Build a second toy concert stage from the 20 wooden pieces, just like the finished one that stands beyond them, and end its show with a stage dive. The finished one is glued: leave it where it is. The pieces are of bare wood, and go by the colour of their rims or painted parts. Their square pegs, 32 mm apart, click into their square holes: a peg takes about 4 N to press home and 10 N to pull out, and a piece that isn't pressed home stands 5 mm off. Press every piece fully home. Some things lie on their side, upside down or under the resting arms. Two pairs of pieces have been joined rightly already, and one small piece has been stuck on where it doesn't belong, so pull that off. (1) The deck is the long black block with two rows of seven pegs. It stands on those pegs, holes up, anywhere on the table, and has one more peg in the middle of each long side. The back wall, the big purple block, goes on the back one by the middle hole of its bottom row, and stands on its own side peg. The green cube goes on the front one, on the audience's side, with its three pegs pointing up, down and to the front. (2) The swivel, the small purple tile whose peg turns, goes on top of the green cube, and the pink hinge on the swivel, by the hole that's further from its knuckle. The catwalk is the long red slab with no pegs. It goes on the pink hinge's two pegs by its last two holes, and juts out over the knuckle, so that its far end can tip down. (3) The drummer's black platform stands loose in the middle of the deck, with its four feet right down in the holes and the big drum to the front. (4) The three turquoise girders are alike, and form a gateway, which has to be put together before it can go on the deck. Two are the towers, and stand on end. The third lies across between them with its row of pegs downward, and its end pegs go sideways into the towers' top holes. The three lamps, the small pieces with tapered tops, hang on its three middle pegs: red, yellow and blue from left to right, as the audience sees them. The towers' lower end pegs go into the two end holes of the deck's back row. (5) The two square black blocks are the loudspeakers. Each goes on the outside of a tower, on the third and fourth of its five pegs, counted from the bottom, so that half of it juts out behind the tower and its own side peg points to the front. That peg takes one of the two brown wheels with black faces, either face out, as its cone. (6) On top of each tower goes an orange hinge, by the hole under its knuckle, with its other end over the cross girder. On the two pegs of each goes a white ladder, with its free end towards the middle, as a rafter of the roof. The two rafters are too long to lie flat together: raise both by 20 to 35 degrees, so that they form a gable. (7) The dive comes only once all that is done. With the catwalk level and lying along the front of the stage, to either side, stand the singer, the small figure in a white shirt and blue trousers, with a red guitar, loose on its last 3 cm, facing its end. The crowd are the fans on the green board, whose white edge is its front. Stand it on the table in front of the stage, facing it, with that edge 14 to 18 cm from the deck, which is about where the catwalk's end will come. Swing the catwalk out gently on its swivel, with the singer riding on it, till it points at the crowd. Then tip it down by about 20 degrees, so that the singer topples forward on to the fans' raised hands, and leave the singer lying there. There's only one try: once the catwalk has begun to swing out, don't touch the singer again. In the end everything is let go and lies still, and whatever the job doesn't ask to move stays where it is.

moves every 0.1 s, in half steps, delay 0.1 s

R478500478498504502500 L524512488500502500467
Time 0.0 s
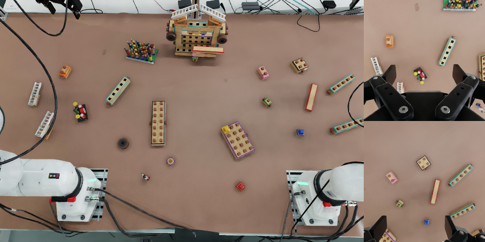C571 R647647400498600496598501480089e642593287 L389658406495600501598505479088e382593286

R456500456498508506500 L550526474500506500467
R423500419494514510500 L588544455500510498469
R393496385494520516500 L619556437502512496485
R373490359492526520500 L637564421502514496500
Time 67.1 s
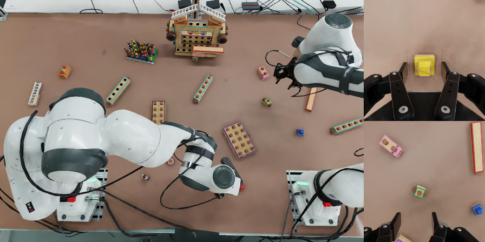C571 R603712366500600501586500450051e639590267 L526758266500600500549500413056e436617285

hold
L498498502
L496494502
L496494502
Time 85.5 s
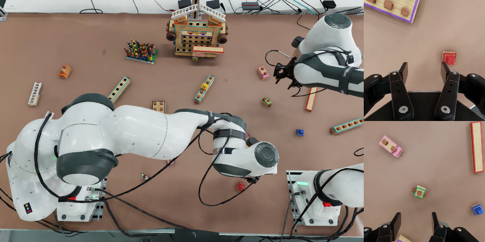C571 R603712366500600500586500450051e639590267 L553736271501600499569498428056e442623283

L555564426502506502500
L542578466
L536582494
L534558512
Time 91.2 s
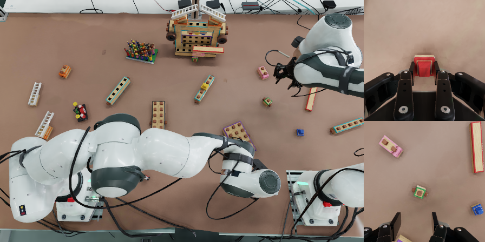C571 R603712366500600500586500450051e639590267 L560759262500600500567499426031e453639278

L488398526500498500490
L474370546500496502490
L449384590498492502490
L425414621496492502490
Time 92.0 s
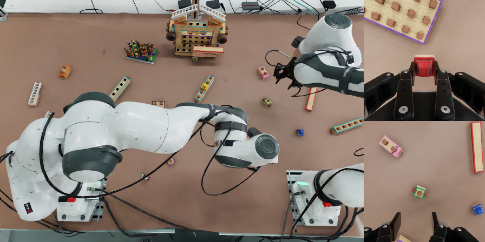C571 R603712366500600500586500450051e639590267 L554736292504600505574501432031e441623287

L411506637492492496490
L415502639492492496490
L417498639494492494490
L419498639494492494490
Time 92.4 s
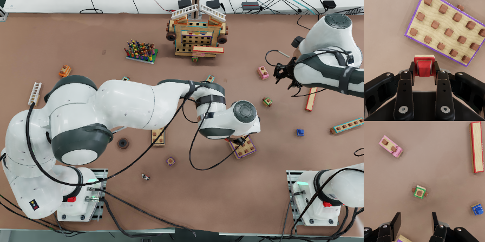C571 R603712366500600500586500450051e639590267 L543737317505600505578499437031e433619295

L421498639494490492490
L423498637492490492490
L425500639492492492490
L427500639492492494490
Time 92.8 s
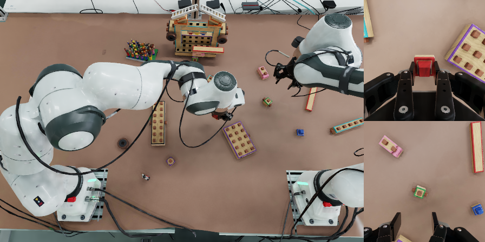C571 R603712366500600500586500450051e639590267 L532737343508600505582497443031e427617302

L431500637494494494490
L439500638494494492490
L455510620494496492490
L469524604492496492490
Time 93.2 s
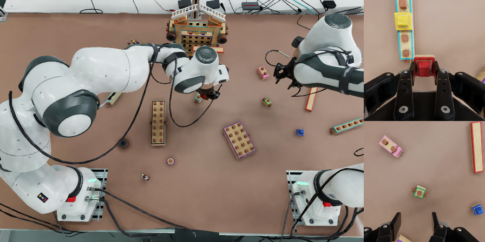C571 R603712366500600500586500450051e639590267 L520736367509599506585496448031e421617309

L489548564492500492490
L506564532492502494490
L518556506492504494490
L520538496492504494490
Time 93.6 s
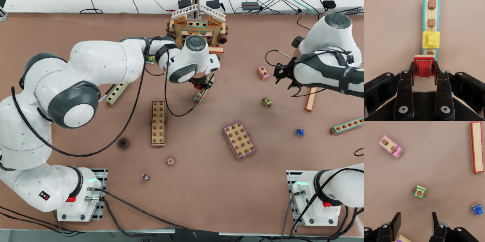C571 R603712366500600500586500450051e639590267 L515742378510599506586494450031e420621314

L518518498494504496490
L516506498494504496490
L514502498496504496490
L512504496494504496490
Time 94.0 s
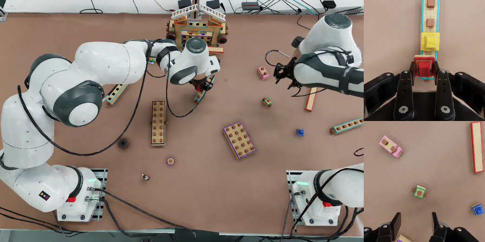C571 R603712366500600500586500450051e639590267 L516744378511599505586493450031e421623315

L508506496496504498490
L504508498
L502506500
hold
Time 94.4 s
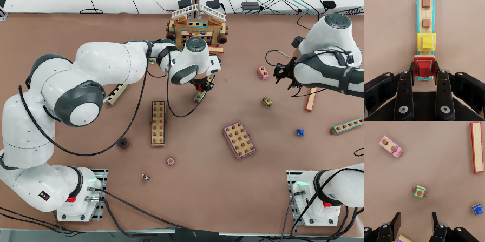C571 R603712366500600500586500450051e639590267 L517744378512599504585491449031e421623315

hold
hold
hold
hold
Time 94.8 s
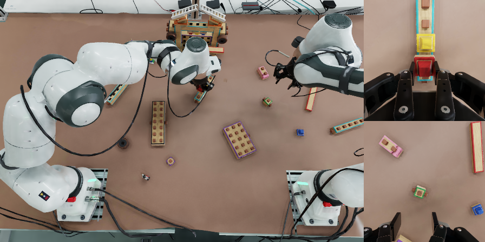C571 R603712366500600500586500450051e639590267 L517745378512599503585492448031e422624315

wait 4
L498504498
L498510498
L498514498
L498520498500502500490
L498522498
L500520498
L502516500
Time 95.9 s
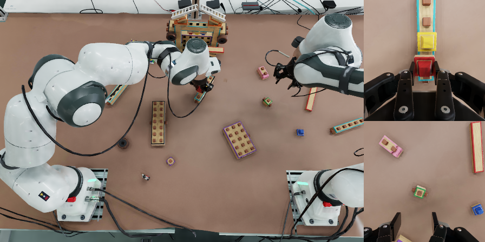C571 R603712366500600500586500450051e639590267 L516747377511599503585492448031e422624316

L504512502
L504510502
L504508504
L504506504
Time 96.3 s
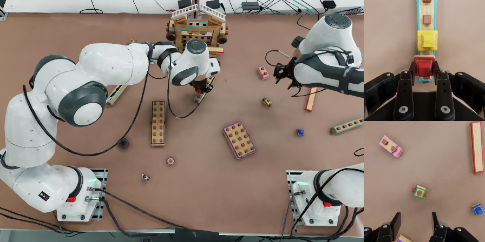C571 R603712366500600500586500450051e639590267 L516748377511599502585492448031e422625316

L504506504
L504506504
L504506504
L502506502
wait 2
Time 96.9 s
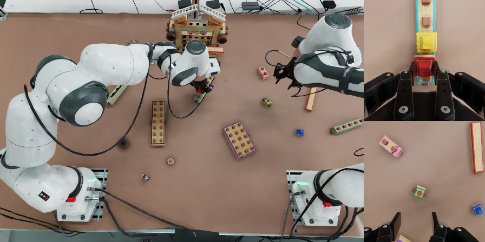C571 R603712366500600500586500450051e639590267 L517748377512599503585491448031e423625316

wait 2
L498500500
L498502500
L498504500
L496504500
L498502500
L496502500
L496502500
L496502500
L496502500
L498502500
L498502500
L498502500
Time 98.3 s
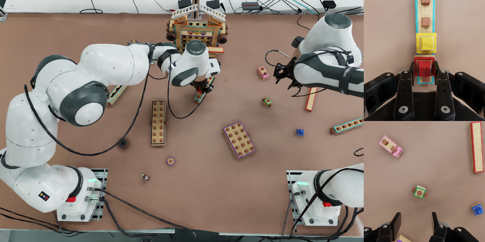C571 R603712366500600500586500450051e639590267 L517748378512599503585491448031e423625316

L496502500
L498502500
L498502500
L498504500
L498504500
L500504500
L504504502
L506504502
L508504502
L512504502
L514506504
L516506504
L518506504
L522506506
L524506506
L524506506
L524506506
L524506506
L524506506
L522506506
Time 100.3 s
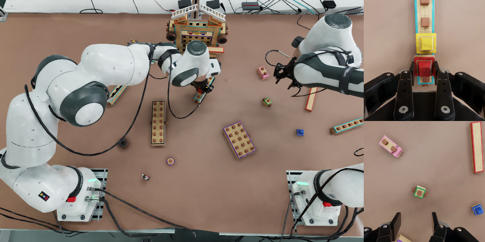C571 R603712366500600500586500450051e639590267 L517748378512599504584492447031e423626316

L518506506
L514502506
L512496506
L510496504
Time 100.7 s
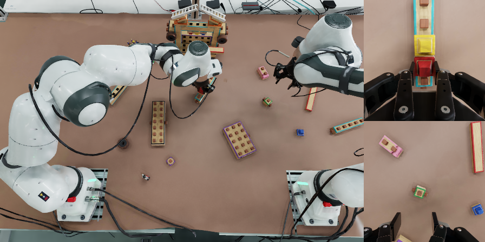C571 R603712366500600500586500450051e639590267 L519750378512599503584492447031e424627317

L506496502
L502496502
L500496502
L498496502
